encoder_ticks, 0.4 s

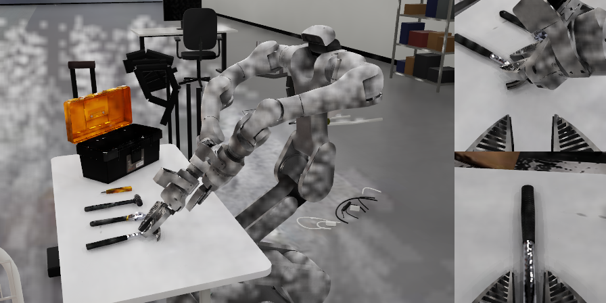R joints -13 0 -104 -58 121 -1 -58, 456 74 22, 71 -4 -70, -5 -100 0, 32. L joints -21 69 118 -100 -64 32 -36, 330 197 143, 29 -51 -81, -87 -50 0, 45. Base. Camera 914 1468 824, -45 -82 -34, -88 48 0
1900,2050,865,1383,3419,2041,1385,32,1814,2831,3389,912,1324,2407,1643,45,0,0,2048

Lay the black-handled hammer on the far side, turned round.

1900,2049,866,1381,3419,2041,1384,36,1814,2831,3388,912,1324,2407,1642,45,0,0,2048
